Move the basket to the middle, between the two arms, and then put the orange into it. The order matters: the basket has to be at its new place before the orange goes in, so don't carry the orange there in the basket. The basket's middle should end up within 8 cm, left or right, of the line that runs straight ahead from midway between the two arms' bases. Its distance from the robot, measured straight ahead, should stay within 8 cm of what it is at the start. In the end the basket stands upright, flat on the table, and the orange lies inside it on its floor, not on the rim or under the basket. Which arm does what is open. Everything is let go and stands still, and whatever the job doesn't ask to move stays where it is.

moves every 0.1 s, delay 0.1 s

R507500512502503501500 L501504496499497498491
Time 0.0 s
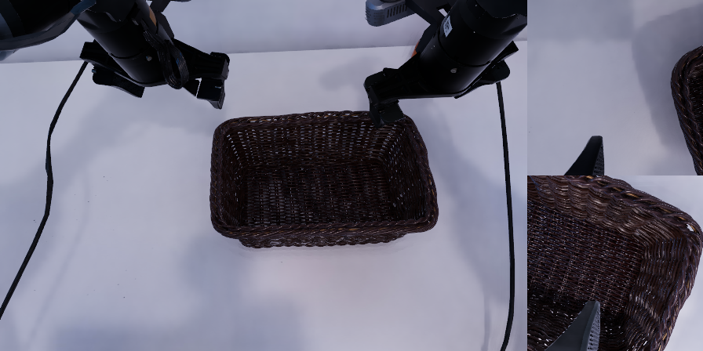C560 R541608334493597523593498537100 L470607340514596525597493475100

R514500523503506501500 L503507493498495496491
R519500534505508501500 L505510490497494495486
R522498540506509502500 L507508490499493493490
R521498539505507502500 L508504490500494493495
R522498539505506501500 L508504490500494493490
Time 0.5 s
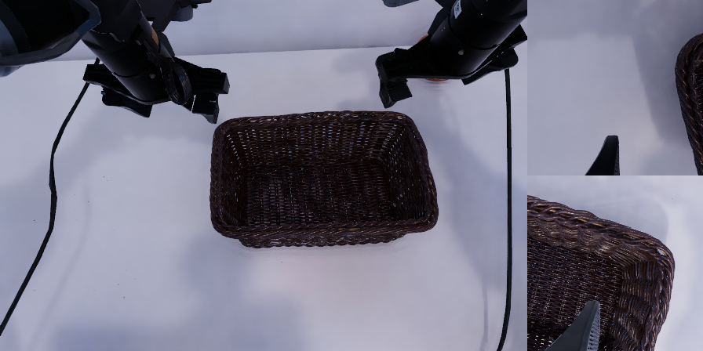C560 R547610343494596526596498529100 L470613336514597521598490481083

R522498540505506501500 L509504490500494493490
R521497538505506501500 L509504491500494493495
R522497538506506501500 L509505490500494493490
R522497539506506501500 L509505490500494493490
R521497538505506501500 L509504490500494493495
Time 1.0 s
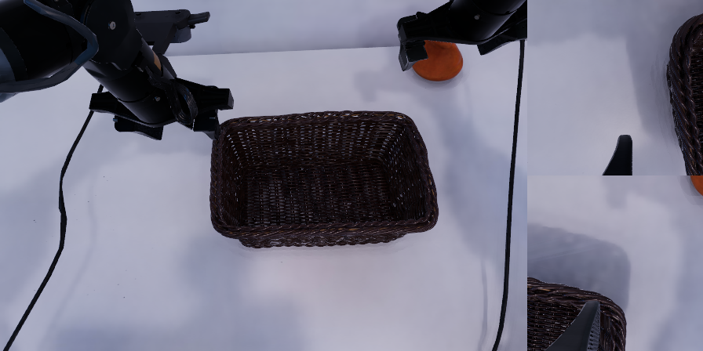C560 R556611359496595532598498518100 L472617331519596520598483489065

R522497538505506501500 L509504490499494493500
R522497537505506501500 L509504490499494493500
R522497534504505501500 L508504491500494494500
R516497523503504501500 L507501494501496495500
R513497518502503501500 L506500496501496495500
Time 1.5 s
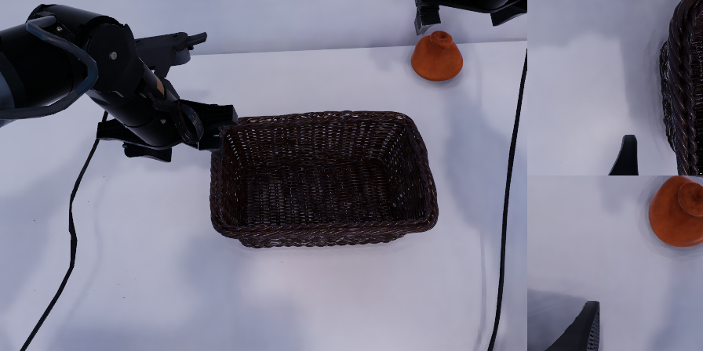C560 R564611374497593537600499510100 L473621327522596518597478497065

R511497516502503500500 L506499496501497495500
R511497516502503500500 L506499496501497495500
R511498513502503500500 L506499497501497496500
R510497511 L506498498501497496500
R509497509 L505497498501497497500
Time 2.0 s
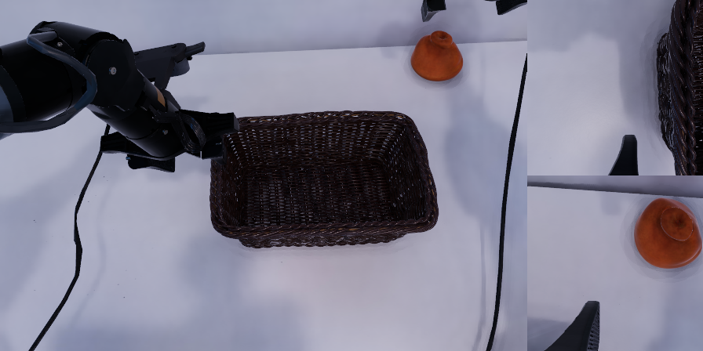C560 R567612380498592539600499507100 L474623325524595518597475500065

R509496509501502500500 L505497498501498497500
R508496508 L505497498501498497500
R508496508501502500500 L504497498501498497500
R507497506 L504497499501498497500
R506497504 L504496499502498497500
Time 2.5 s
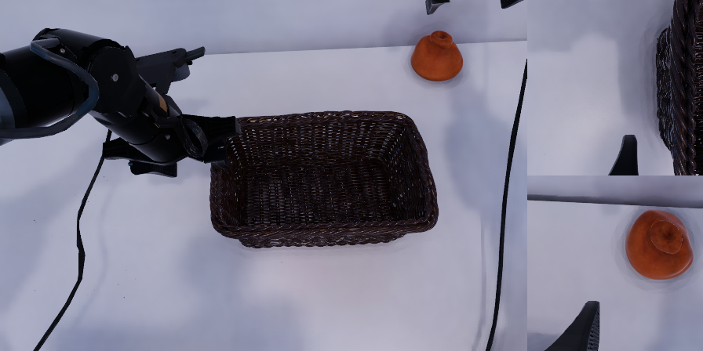C560 R569612383498592540600499506100 L474624324525595518597474502065

R504497502 L504496500502499497500
R504496501 L504495501502499497500
R503496500 L504495501502499497500
R503496500 L503495501
R503497500 L502496501
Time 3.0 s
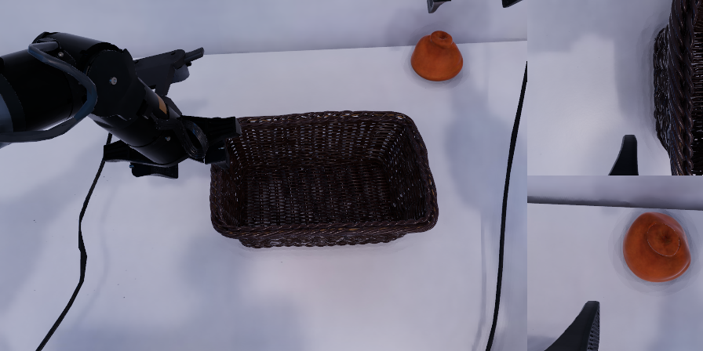C560 R570612383499592539600499505100 L475623324526595519596473503065

R502497500 L502498500
R501497500
R500497500
R500498500
hold
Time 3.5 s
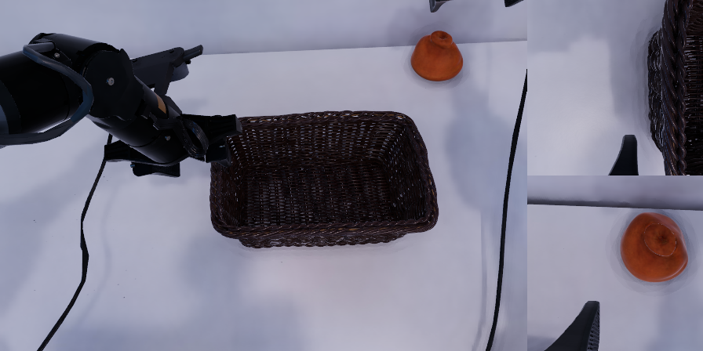C560 R570612383499592540600499505100 L475623324528594520596471503065

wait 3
L502510500
L504520500
L506530502499500501500
L508536504
L506527504
L505523504499499501494
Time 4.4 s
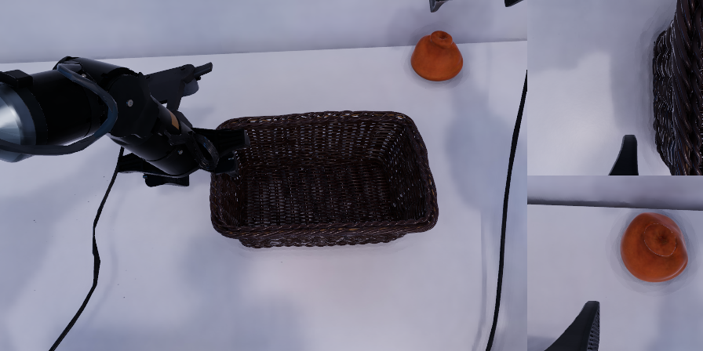C560 R570612383499592540600499505100 L477631324527594520596471503065

L506522504499499500494
L504518503
L502515502499500501489
L502511501499501501490
L501509501499501501460
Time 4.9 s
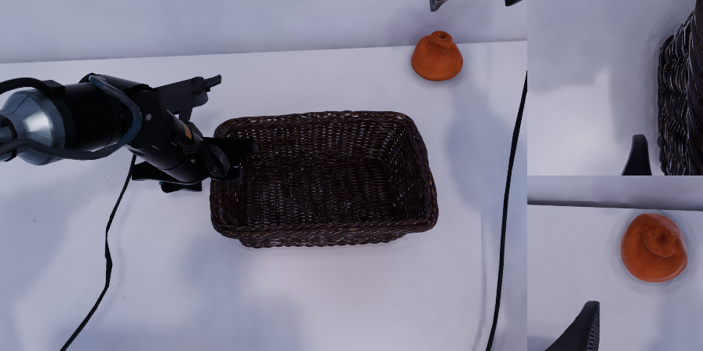C560 R570611383499592540600499505100 L479637326528594520596471504051

L500507500499501501460
L500505500499501501463
L500505500499501501481
L500505500499501501484
L500505500499501501484
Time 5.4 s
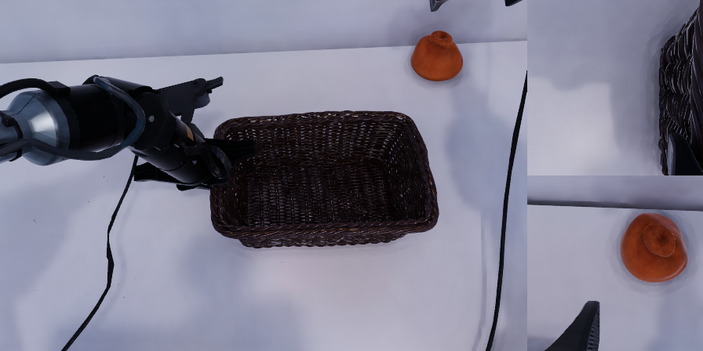C560 R570611383499592540600499505100 L479637326528594520596471504017

L500505500500501501484
L500500500
L500495499
L499487499
L499480499
L500482499
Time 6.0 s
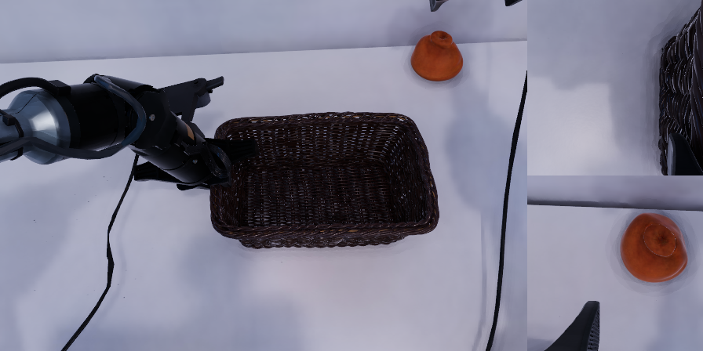C560 R570611383499592540600499505100 L480637326527594519596472504016

L500484501
L501486502
L501487502
L500487503
L501487503
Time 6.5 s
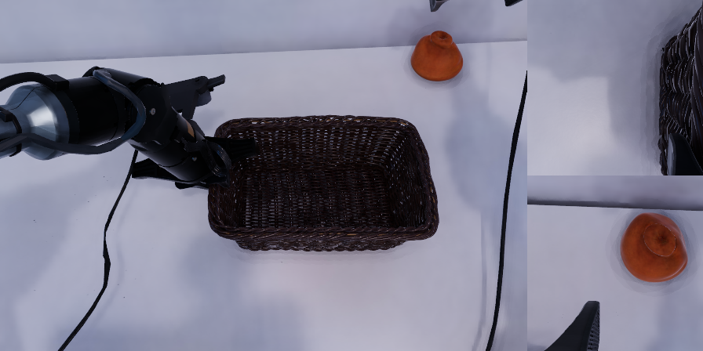C560 R570611383499592540600499505100 L479636325526595517596473503016

L501488503
L502491504
L502493504
L502496503
L501498502
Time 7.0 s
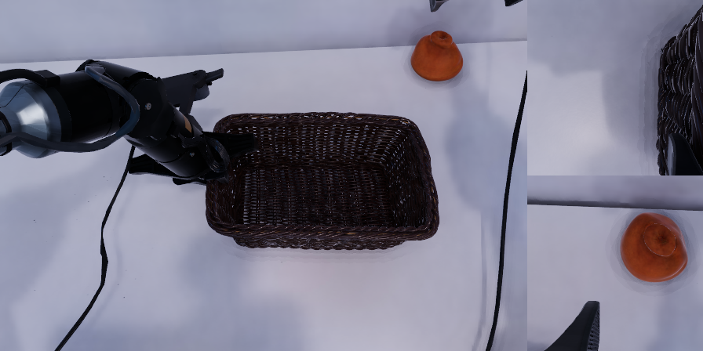C560 R570611383499592540600499505100 L479633325526595519596473503016

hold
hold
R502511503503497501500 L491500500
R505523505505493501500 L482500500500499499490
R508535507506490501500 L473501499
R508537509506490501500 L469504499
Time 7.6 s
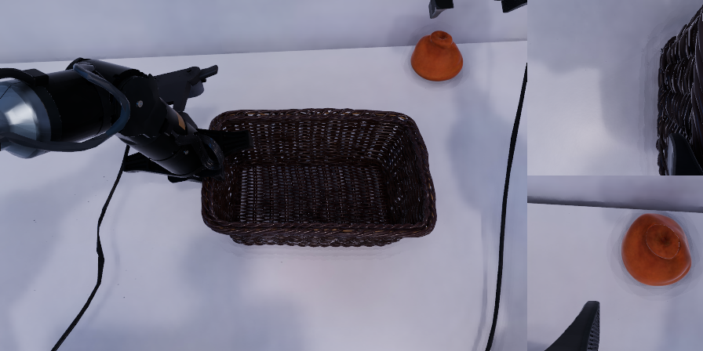C560 R571616384496591542600501508100 L477632326527594520596472503016

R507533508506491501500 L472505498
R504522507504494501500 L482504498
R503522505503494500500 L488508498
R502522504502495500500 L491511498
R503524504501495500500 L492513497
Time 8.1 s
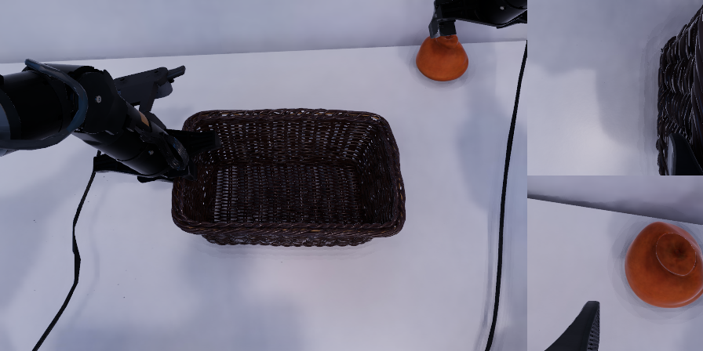C560 R574626386490587548598501519100 L468633326527594520596472503016

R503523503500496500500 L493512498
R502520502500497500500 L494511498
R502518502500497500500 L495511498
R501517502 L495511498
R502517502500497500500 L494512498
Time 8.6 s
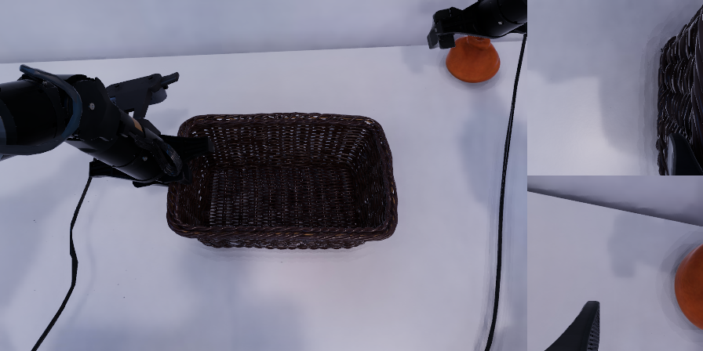C560 R575631387488586550597501523100 L466635326528594521596471502016

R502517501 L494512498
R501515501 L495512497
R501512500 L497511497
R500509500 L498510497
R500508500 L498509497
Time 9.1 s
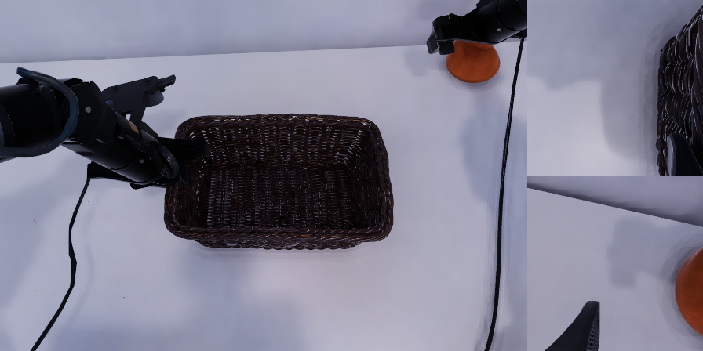C560 R575633387487585550597501524100 L465636326528594521596471502016

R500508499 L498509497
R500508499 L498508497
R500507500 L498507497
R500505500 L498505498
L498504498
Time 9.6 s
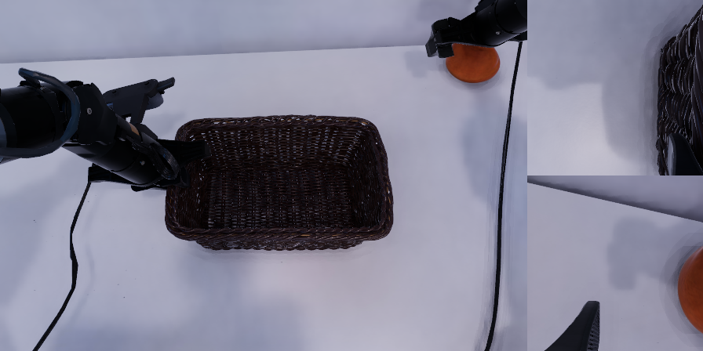C560 R575635387487586549597501524100 L465637326528594520595470504016

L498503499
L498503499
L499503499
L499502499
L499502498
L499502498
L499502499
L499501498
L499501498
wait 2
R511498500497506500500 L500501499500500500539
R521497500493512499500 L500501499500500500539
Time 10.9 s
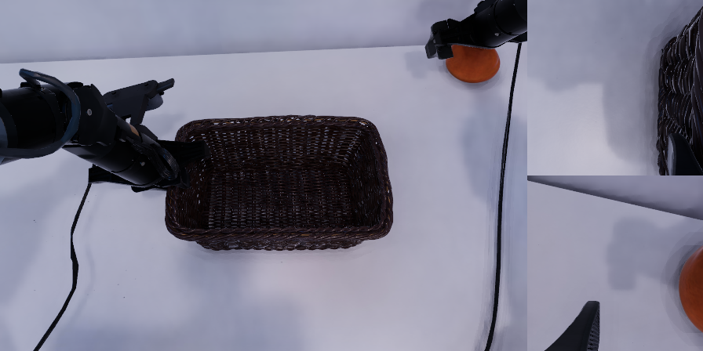C560 R576636387487586549597501524100 L465637325528594520595470504024

R534497500489516499500 L496487496500500500540
R542498498487518498500 L492472495500500500528
R533500496490513498500 L493473494500500500514
R519502494493508499500 L489467494500499499522
R506502495496503499500 L485462493501499499518
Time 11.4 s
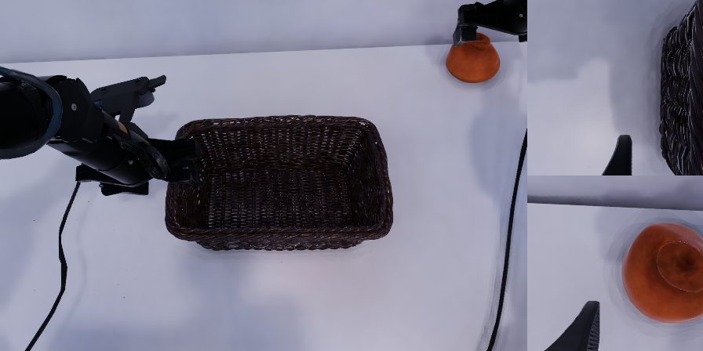C560 R588634389497591542600501505100 L463633323528594519596471503074

R500502497 L482456492501499499509
R500501497 L487466494
R500501497 L482470493500500499512
R499501497 L476471492500500499512
R499501498 L472468491500500500506
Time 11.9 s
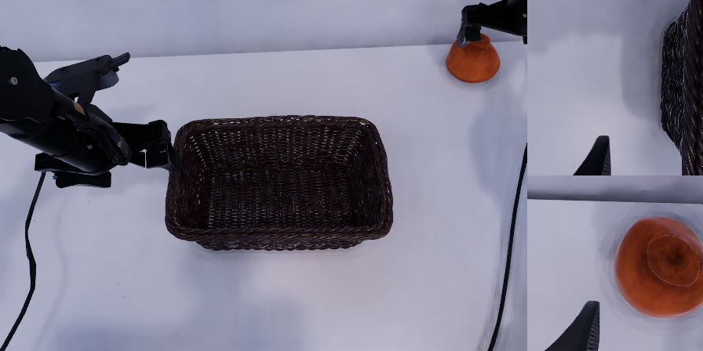C560 R589634388498592540600501504100 L454620320527594519596471505098

L480473493
L484476494
L485478494
L486479494
L489480495
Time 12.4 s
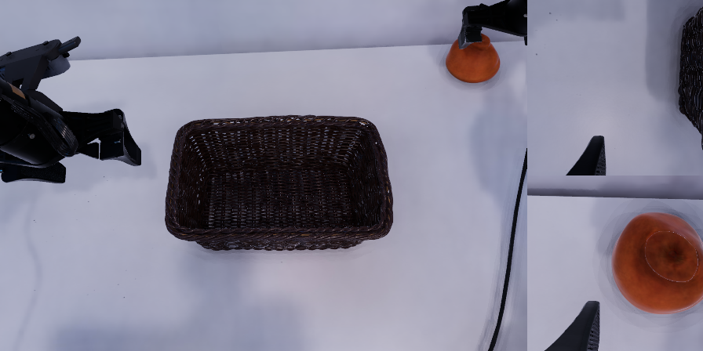C560 R589634387498592539600501503100 L445614318526595519596472505098

L492483496
L495484497501501497500
L496485497501501497500
L497485497
L497485497
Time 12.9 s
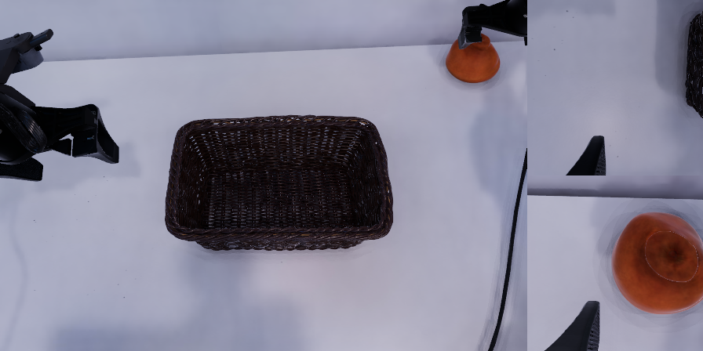C560 R589634387498592539600501503100 L440610317527595519596472504098

L497485497
L499487498
L502489498
L503491499
L504491499
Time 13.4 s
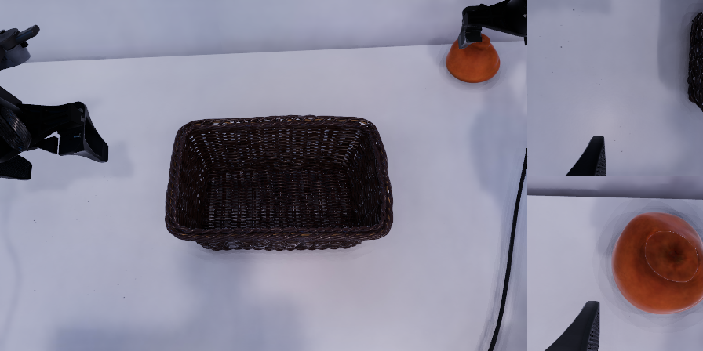C560 R589634387498592539600501503100 L439609317527595519596472504098

L504491499
L504491499
L503492500
L502495500
L501498500
hold
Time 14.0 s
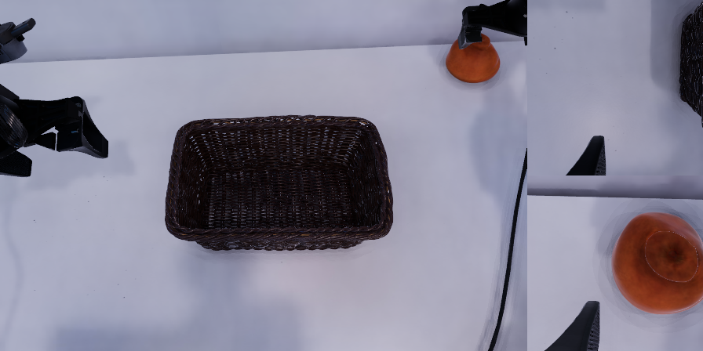C560 R589634387498592539600501503100 L440606316529594519595470504098

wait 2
R501509503502492501500
R503519506504484501500
R503527509505477501500
R507531510506476501500
R504533512504484501500
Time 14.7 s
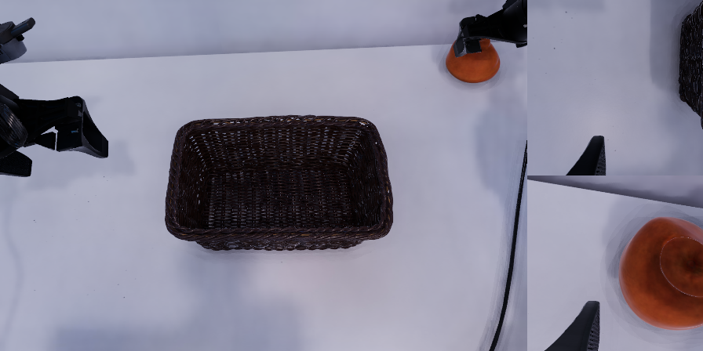C560 R589640389490591540598501521100 L440606316529594520595470504098

R500532517504492501500
R497525518503498501500
R496521516
R497514513
R498509510
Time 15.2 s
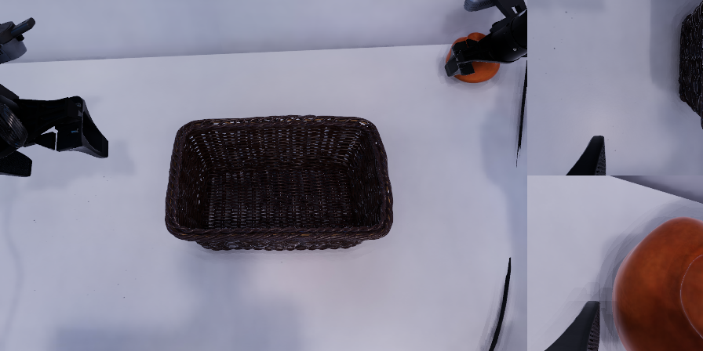C560 R590654393485590541595502531100 L440606316529594520595470504098

R498504507502500500494
R498501506502500500494
R499499505502501500489
R500498504502501500489
R500498503502500500489
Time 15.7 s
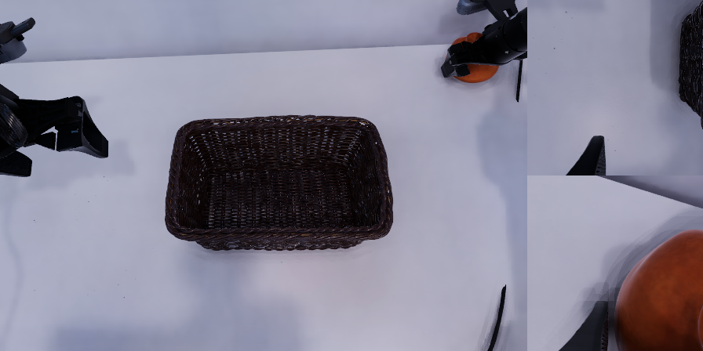C560 R588656395485590541595502532088 L440606316529594520595470504098

R500499502502500500489
R500499502502500500489
R500498502501501500489
R500498501501500500489
R500498501501500500494
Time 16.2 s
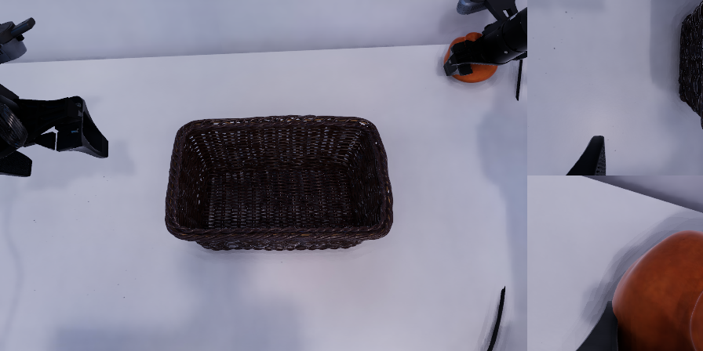C560 R588656396485590542595501531079 L440606316529594520595470504098

R500499500500500500494
R499490500500500500494
R499481500500500500504
R495463496
R491446493
